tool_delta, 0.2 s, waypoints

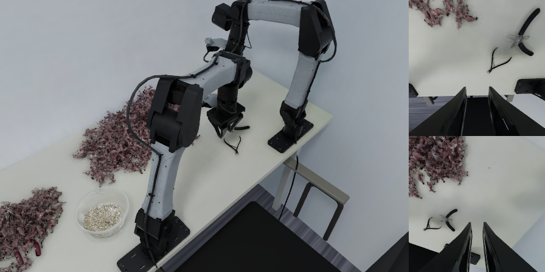R 89 631 951, -17 99 4, 36 2 93, 21. L 64 665 661, -1 100 0, 75 1 66, 39. Camera 787, 0 72 69, 100 0 0

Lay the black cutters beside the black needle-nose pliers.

R500500500500500500499 L496486487501500500501
